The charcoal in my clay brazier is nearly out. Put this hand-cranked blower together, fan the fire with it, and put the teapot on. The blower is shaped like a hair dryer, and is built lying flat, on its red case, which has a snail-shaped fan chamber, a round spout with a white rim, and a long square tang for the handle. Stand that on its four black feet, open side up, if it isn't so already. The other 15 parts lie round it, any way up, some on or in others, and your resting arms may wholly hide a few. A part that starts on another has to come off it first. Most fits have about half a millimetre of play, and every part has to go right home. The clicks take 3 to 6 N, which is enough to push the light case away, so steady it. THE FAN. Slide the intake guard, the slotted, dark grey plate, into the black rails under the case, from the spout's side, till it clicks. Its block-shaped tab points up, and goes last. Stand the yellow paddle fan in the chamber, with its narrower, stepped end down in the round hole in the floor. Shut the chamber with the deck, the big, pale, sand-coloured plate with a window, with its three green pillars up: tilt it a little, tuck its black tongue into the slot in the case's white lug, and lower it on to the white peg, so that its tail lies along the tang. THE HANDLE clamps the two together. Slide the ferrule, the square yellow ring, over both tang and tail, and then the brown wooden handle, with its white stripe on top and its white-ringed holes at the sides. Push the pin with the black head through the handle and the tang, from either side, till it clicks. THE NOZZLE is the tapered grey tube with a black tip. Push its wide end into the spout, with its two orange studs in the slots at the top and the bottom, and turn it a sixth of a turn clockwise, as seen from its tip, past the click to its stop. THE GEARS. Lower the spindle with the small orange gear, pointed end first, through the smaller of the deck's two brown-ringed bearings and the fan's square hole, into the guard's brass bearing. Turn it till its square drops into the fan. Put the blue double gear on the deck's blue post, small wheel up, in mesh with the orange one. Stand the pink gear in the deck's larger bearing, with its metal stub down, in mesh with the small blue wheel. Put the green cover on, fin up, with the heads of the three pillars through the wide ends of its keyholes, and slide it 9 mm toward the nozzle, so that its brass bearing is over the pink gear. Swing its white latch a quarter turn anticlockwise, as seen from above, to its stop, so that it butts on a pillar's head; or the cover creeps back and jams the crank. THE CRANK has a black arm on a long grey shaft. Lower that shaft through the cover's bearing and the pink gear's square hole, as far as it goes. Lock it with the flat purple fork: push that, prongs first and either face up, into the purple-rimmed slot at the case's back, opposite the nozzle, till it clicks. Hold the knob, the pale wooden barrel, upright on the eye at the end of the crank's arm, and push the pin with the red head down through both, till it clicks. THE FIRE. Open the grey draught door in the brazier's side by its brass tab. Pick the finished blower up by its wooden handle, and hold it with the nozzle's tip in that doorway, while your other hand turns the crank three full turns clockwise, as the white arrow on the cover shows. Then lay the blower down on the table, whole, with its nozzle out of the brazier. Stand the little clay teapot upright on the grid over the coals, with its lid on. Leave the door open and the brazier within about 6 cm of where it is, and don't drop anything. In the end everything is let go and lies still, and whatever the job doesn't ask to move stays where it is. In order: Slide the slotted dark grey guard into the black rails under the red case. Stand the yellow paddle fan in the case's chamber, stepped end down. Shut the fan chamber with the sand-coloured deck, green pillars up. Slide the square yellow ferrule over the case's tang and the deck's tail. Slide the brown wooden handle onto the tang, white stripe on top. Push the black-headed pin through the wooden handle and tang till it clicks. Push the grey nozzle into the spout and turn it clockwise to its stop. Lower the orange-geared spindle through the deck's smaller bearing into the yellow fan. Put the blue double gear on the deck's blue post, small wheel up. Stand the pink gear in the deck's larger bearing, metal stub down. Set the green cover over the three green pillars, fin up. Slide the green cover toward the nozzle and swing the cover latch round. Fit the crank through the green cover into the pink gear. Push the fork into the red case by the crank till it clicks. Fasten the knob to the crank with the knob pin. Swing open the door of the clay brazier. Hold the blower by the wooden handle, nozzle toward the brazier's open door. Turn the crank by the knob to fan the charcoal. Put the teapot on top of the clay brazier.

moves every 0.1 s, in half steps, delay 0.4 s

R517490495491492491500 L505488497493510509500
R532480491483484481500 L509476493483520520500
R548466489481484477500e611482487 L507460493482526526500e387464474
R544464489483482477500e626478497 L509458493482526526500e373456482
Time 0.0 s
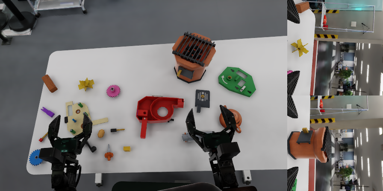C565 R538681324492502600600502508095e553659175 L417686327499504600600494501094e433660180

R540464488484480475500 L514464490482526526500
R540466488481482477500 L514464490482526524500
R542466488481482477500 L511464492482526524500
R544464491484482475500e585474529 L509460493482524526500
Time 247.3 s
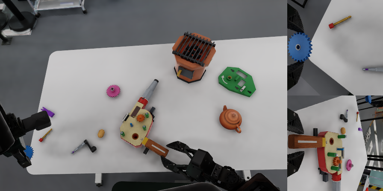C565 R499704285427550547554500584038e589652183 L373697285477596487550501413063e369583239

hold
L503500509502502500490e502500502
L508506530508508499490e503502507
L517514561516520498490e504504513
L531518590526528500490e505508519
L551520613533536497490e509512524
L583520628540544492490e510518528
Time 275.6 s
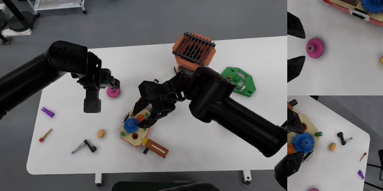C565 R474694312431570483475500597039e576639260 L448699352503596526400501508040e402601278

hold
hold
hold
hold
L501522504
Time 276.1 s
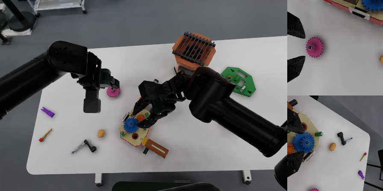C565 R474694312431570483475500597039e576639260 L448699352502597526400500507040e402602278

L501538508
L499542506
L497532508
L499526508
L499522506
L499520504
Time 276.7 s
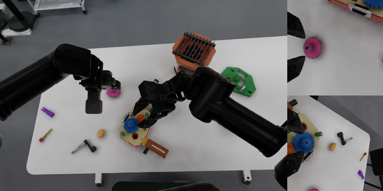C565 R474694312431570483475500597039e576639260 L448704353502596526400500508040e404603279

L499516504
L499510504
L499510504
L499512506
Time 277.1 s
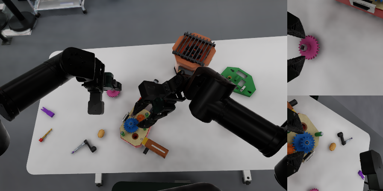C565 R474694312431570483475500597039e576639260 L448709354502596526400500508040e406605280

L499514504
L498508502
hold
L500500502500500500460
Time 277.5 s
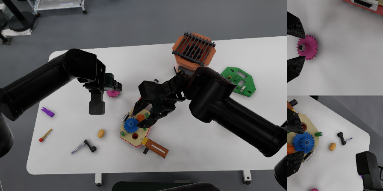C565 R474694312431570483475500597039e576639260 L448712355502596526400500508040e408607281

L500500502500500500460
L500500502500500500469
L500500500500500500480
L500500500500500500480
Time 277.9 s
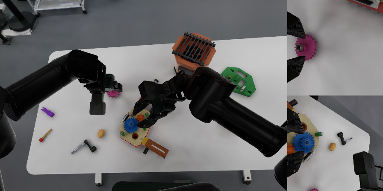C565 R474694312431570483475500597039e576639260 L448713355502597526400500508031e409607281

L500500500498500500480
hold
hold
hold
hold
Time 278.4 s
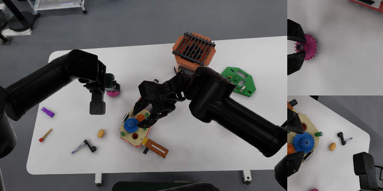C565 R474694312431570483475500597039e576639260 L448713356502597526400500508020e409607281

R520478501
R542456502
R560472505
R567500500
R568520492
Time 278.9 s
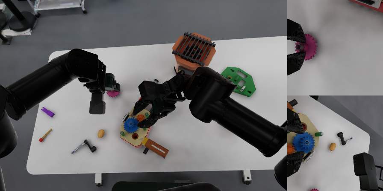C565 R476693312431570482475501597039e578638260 L448713356502597526400500508020e410607281

R545514495
R535510495
R531508495
R535512495
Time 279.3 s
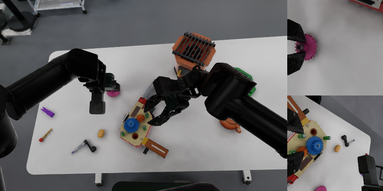C565 R489690312431570483475500597039e586636257 L448713356502597525400500508020e410607281

R527510496
R523508497
R519506497
R514506498
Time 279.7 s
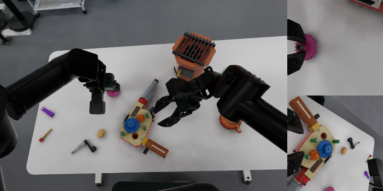C565 R495692312431570483475499597039e591636254 L448713356502597525400500508020e410607281

R514506498
R514506498
R516506498
R509504497
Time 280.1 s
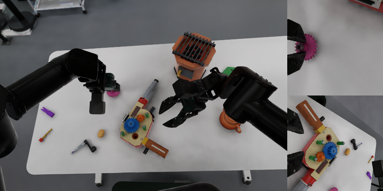C565 R499693311431570483475500597039e593635252 L448713356502597525400500508020e410607281

R502502498
hold
hold
hold
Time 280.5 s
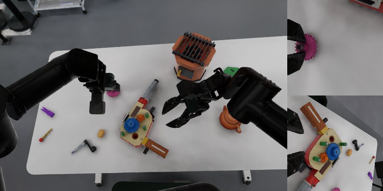C565 R502694311431570483475500597039e594635252 L448713356502597525400500508020e410607281

L500474500
L500448500
L501418506
L505400507
L505392509
L505392509
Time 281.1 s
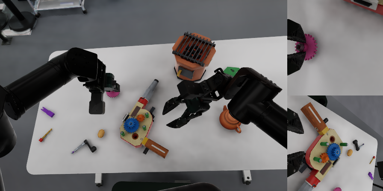C565 R502694311431570483475500597039e594635251 L448709355502597524400500508020e408605281

L503392509
L503392507
L503392509
L503392507
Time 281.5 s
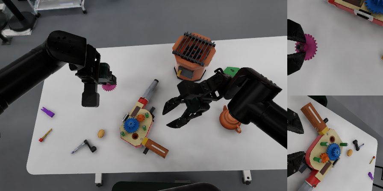C565 R502694311431570483475500597039e594635251 L448690355502597524400500507020e404596280

L501432508
L498472510
L498498502
hold
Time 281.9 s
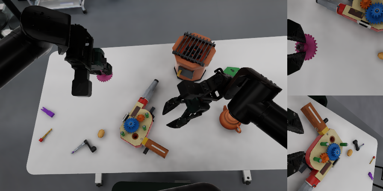C565 R502694311431570483475500597039e594635251 L448670354502597524400500508020e403589279

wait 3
L511502496501500496490e496502497
L542508480495500481490e489508494
L586512455488500462490e479518489
L623506434484496445490e467526481
L648488418478492430490e456534473
